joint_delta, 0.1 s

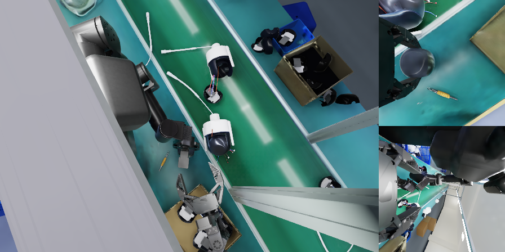R joints -17 -92 65 -113 -44 -57 45, 210 -161 442, -6 99 -12, 97 8 23, 103. L joints -16 11 -76 -89 -62 52 -72, 213 -40 25, -1 -3 -100, -94 35 -1, 87. Camera 183 -213 1206, 6 23 -97, 97 -26 0

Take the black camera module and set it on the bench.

R500500500500500500500499 L494492489521517505519459
